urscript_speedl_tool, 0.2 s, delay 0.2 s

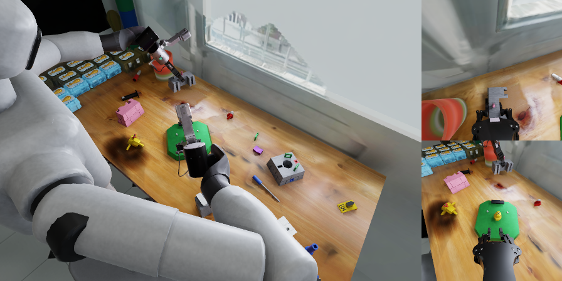R -86 652 510, -20 64 74, 96 -1 27, 26. L -150 663 925, 41 87 27, 56 -1 -83, 32. Camera 735, 0 78 62, 100 0 0

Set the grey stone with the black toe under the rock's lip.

speedl(in_tool([-0.023, -0.128, 0.035, 0.01, 0.00, 0.00]), a=5) # right
rq_move(159) # right
speedl(in_tool([-0.011, 0.128, -0.084, -0.19, 0.00, 0.10]), a=5) # left
rq_move(255) # left
